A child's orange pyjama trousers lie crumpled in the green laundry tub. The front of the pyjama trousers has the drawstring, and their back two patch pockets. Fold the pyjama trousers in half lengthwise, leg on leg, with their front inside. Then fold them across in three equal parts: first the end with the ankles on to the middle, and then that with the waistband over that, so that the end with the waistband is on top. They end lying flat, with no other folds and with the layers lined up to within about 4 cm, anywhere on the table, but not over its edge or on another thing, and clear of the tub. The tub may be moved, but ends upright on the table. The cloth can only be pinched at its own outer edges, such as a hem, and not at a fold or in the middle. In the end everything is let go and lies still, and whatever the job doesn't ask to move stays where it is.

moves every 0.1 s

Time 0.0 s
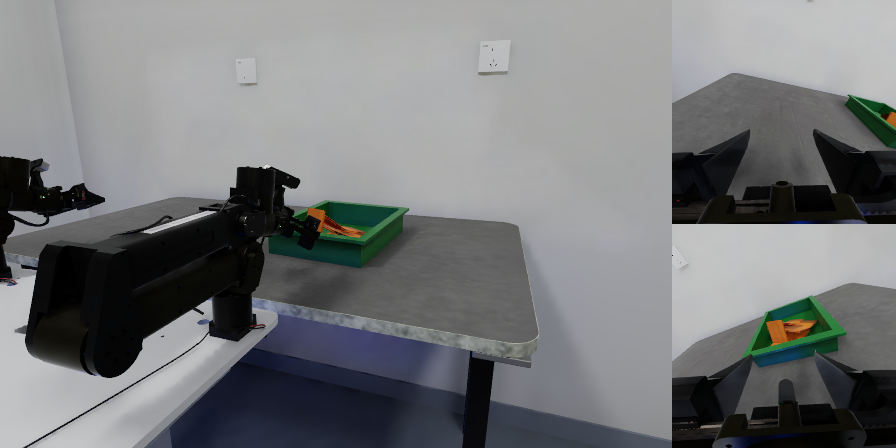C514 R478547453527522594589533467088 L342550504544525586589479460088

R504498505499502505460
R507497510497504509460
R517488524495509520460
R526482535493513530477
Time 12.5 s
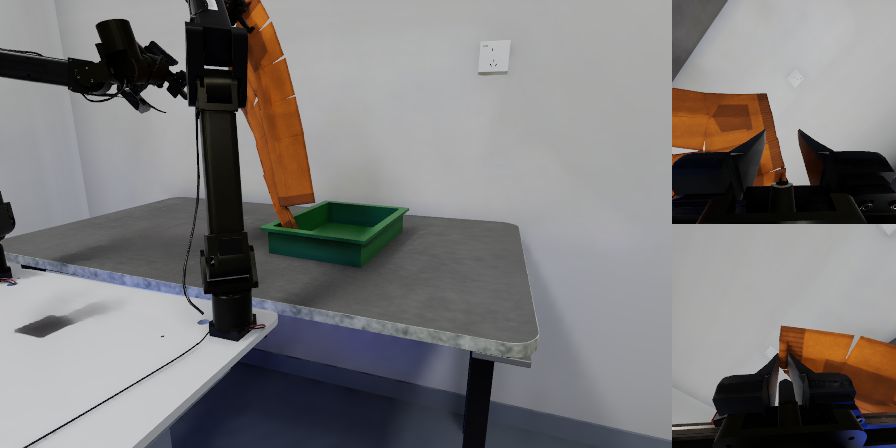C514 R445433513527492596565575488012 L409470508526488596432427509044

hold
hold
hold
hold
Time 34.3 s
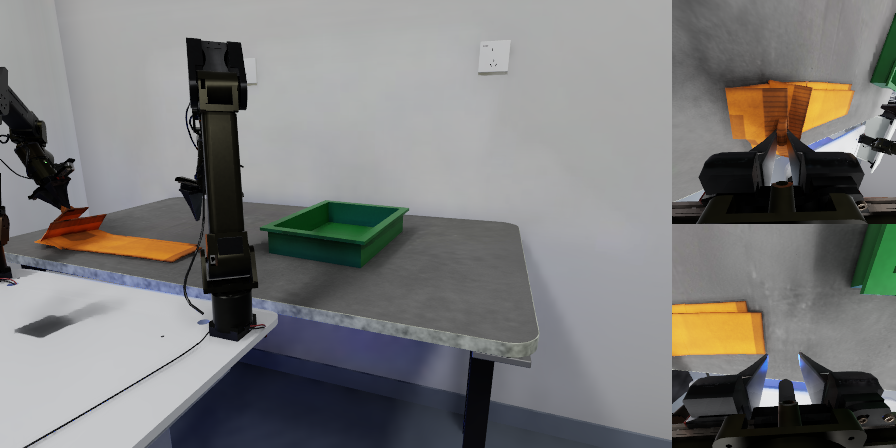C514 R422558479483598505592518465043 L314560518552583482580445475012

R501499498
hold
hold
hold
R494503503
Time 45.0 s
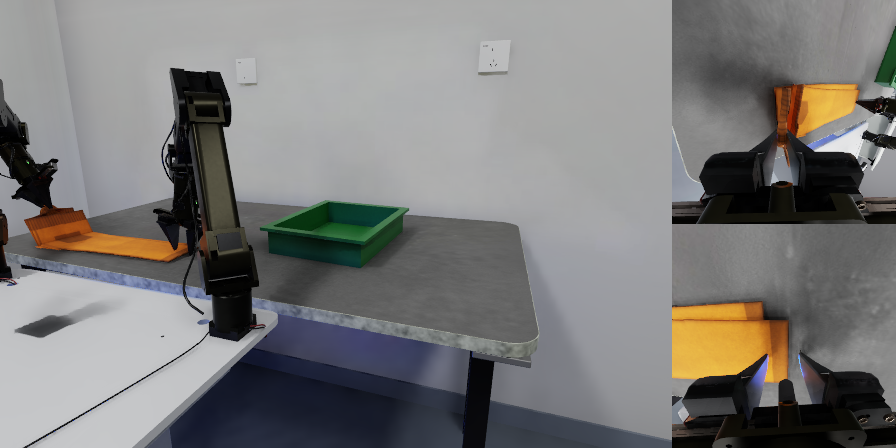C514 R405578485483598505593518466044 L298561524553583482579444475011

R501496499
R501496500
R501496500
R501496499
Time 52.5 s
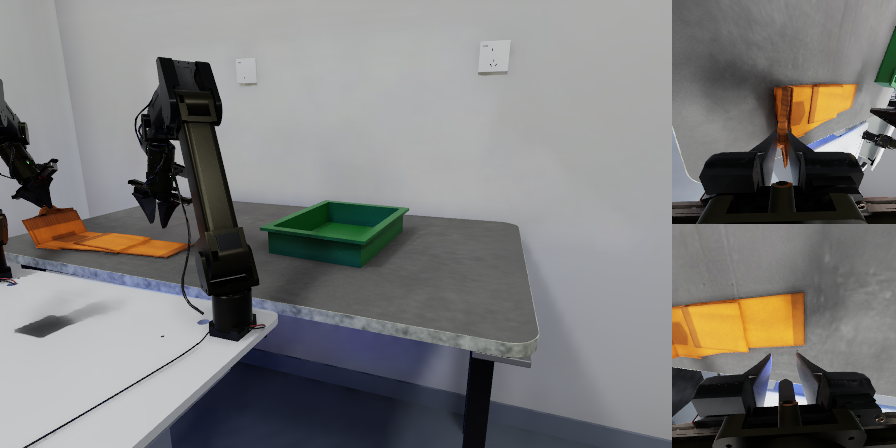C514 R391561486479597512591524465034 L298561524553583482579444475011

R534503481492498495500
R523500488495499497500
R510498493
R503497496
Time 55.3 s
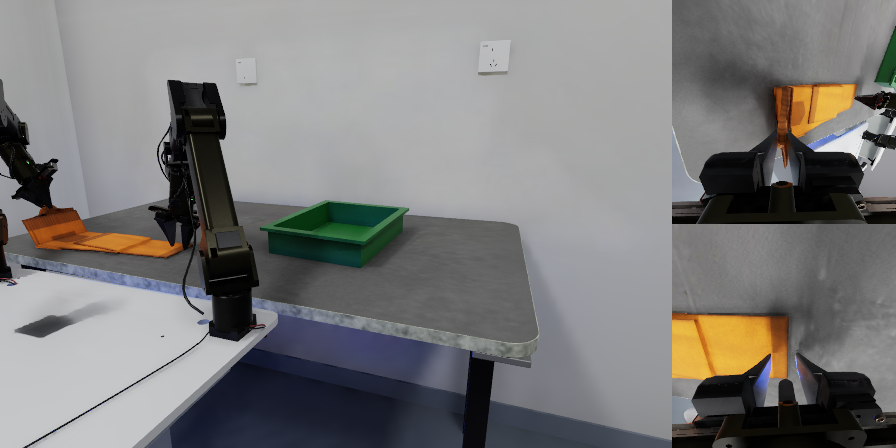C514 R399578493484599503595517472034 L298561524553583482579444475011

hold
hold
hold
hold
R500500500499500500466
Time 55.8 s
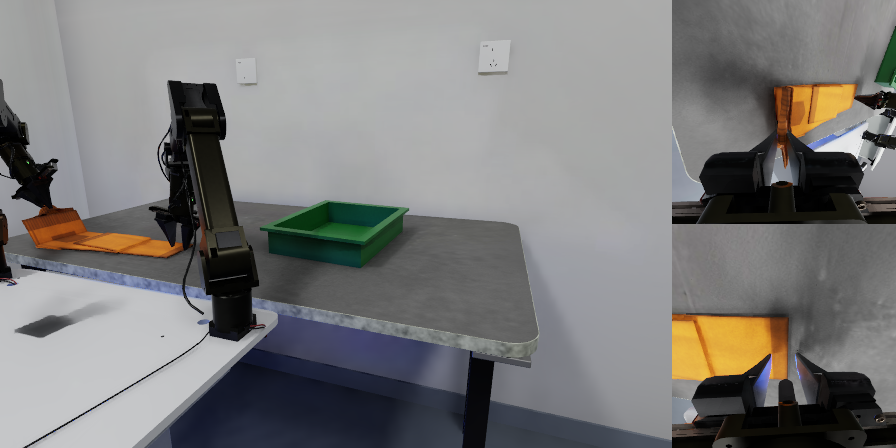C514 R399578493484599503595517472027 L298561524553583482579444475011

R500500500499500500466
R501500499500500500480
R501499499500500500489
R500499499500500500489
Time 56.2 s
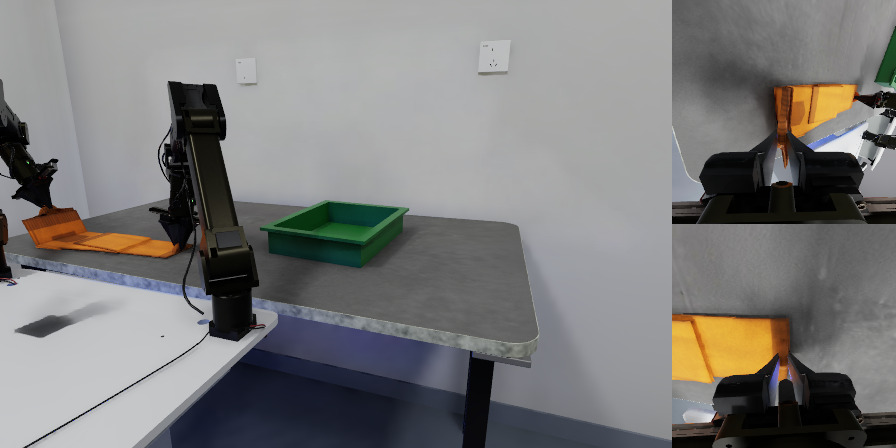C514 R399579493484599503594516472012 L298561524553583482579444475011

R500498500500500500489
R500498501
hold
hold
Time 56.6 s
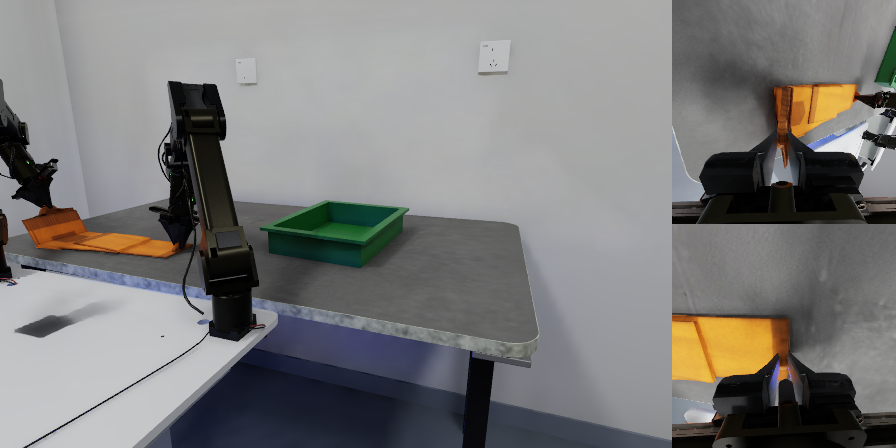C514 R399578493483599503594517472012 L298561524553583482579444475011

hold
R504498499
R509497497
R515488495
R519481494
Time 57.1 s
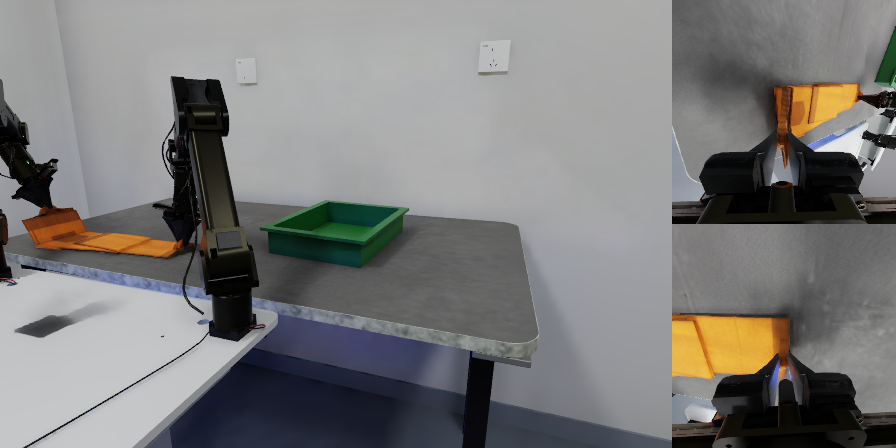C514 R403575492483598504594518472012 L298561524553583482579444475011

R506467498500500498490
R493458500498500496490
R482455501496500490490
R480459499493501484490
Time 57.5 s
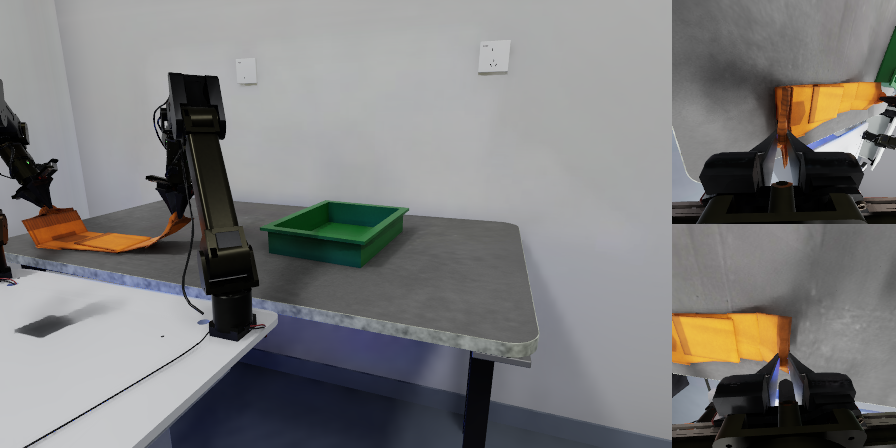C514 R399559495485599506595516473012 L298561524553583482579444475011

R476466498501502491490
R475472495510502500490
R464471508517502509490
R455470517520502513490
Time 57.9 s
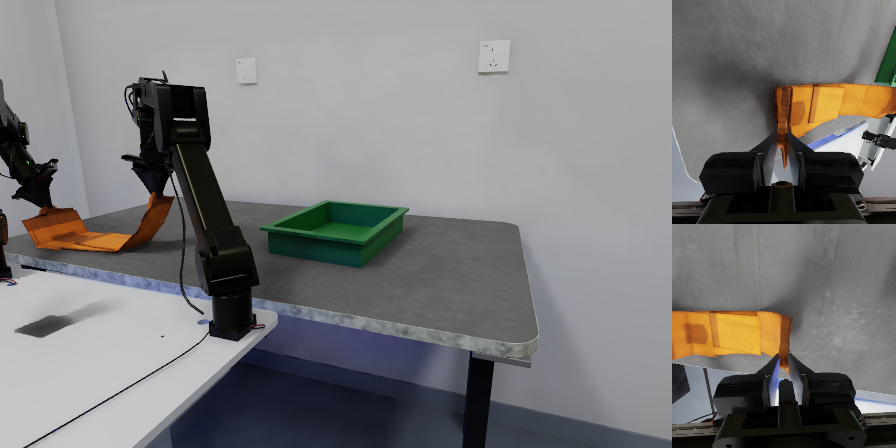C514 R385545496485597517595519475012 L298561524553583482579444475011

R450481518517502514490
R448487518515501514490
R446494519514501514490
R445502519512501514490
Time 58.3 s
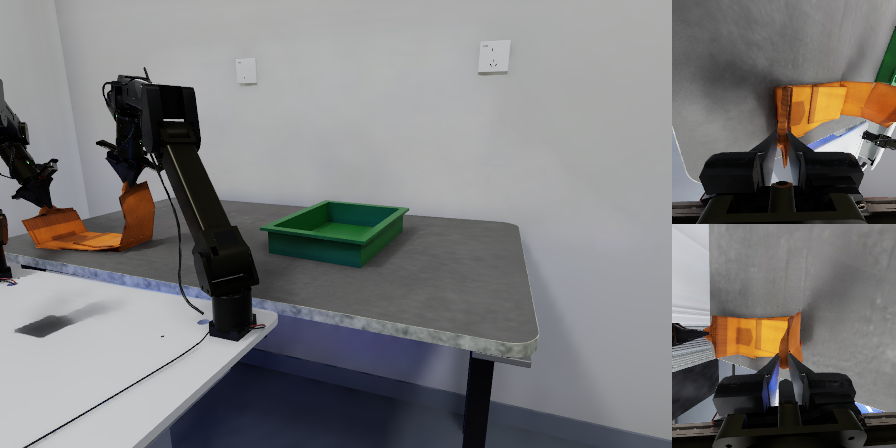C514 R366540502468588534590540480012 L298561524553583482579444475011

R445511518511501513490
R446514518510501513490
R449522517509501512490
R452529516507501511490
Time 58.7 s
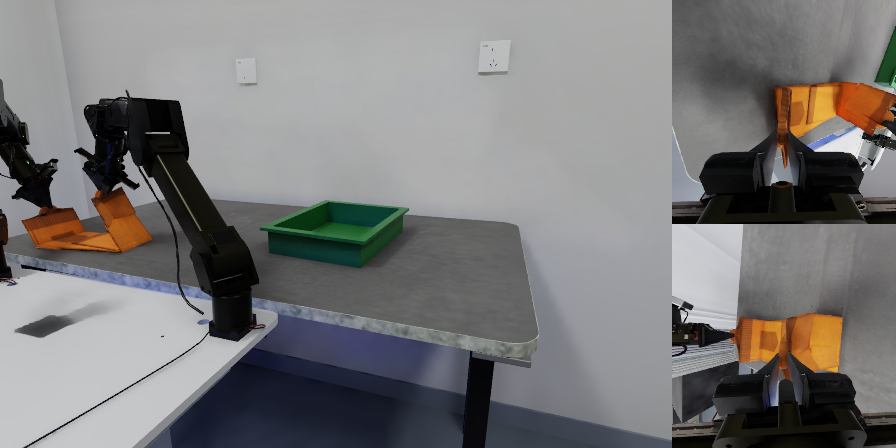C514 R349545506457580543583553485012 L298561524553583482579444475011

R462532514506501508490
R469532512504500506490
R479523509503501504490
R487516506502501503490
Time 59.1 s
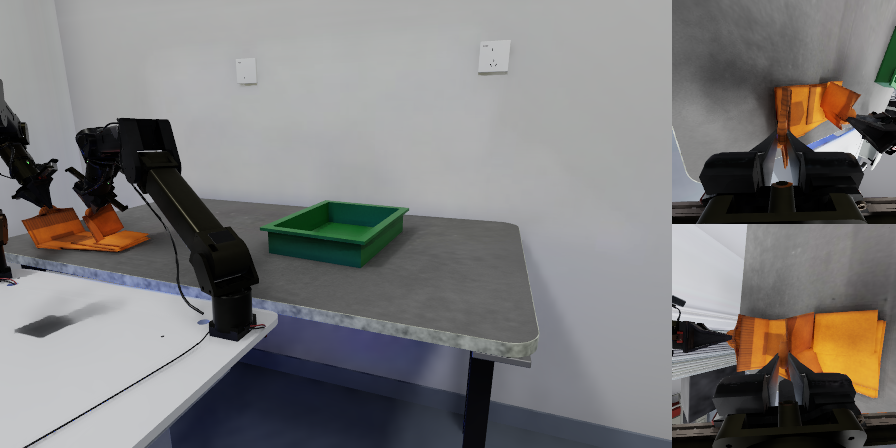C514 R337557510451574546579560487012 L298561524553583482579444475011

R493507503
R496506502
R498507500
R499507500
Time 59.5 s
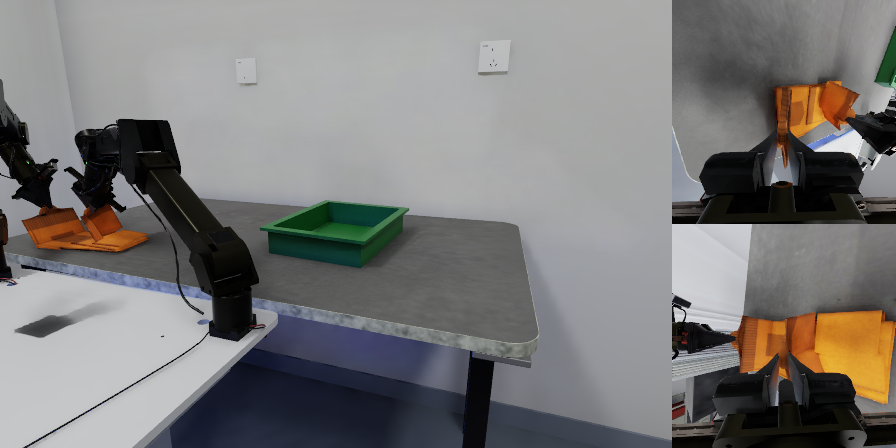C514 R336557511450572547578562488012 L298561524553583482579444475011

R499507500
R499507499
R499506500
R500506500
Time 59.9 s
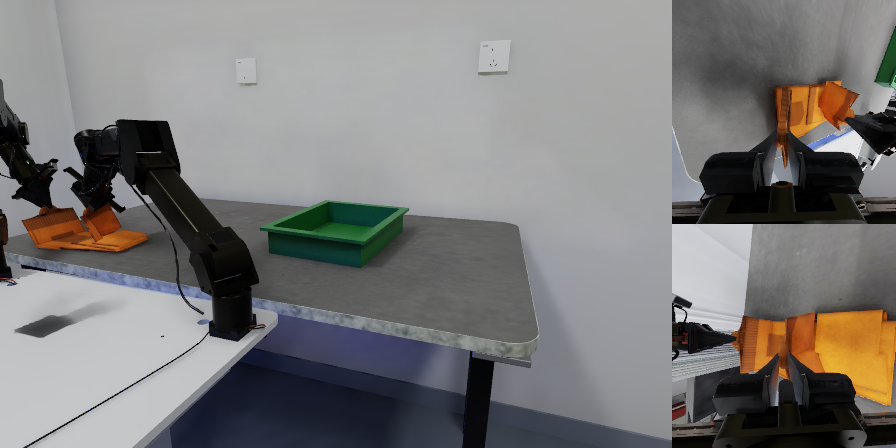C514 R335557511450572548577562488012 L298561524553583482579444475011

R501505499
R501504499
R502504499
R501504498
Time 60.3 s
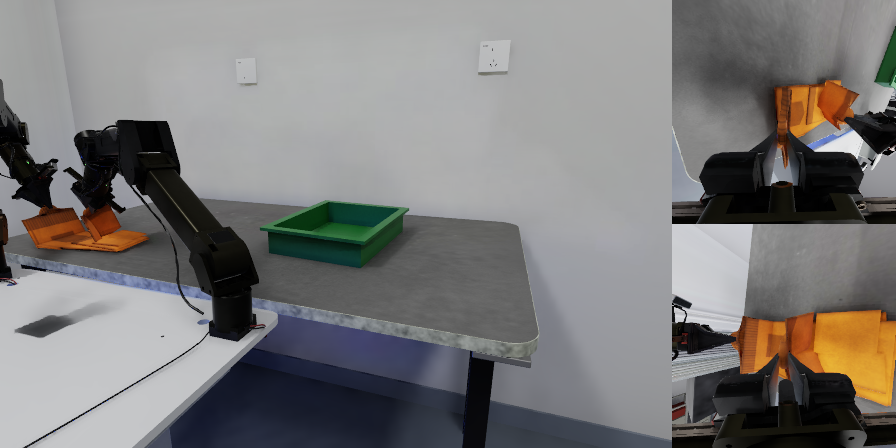C514 R335558511450572548577562488012 L298561524553583482579444475011

R501503499
R501503499
R500502499
hold
hold
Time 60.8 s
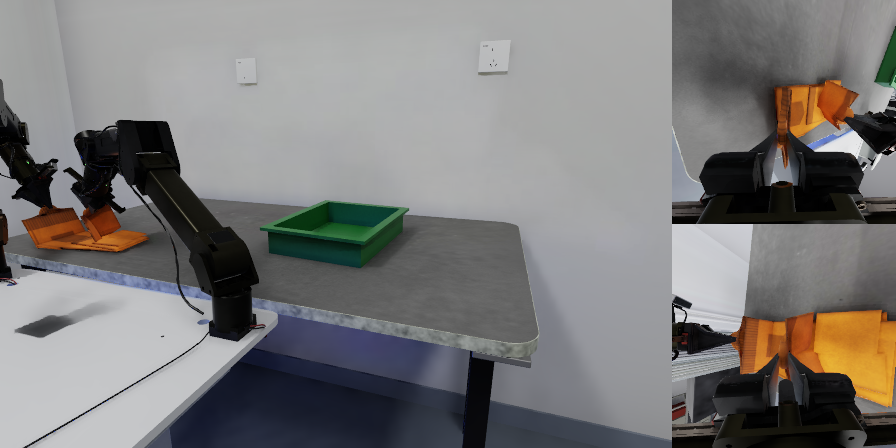C514 R335558511450572548577562488012 L298561524553583482579444475011

hold
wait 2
R500501500500500500524
R501501500500500500524
R500501500500500500518
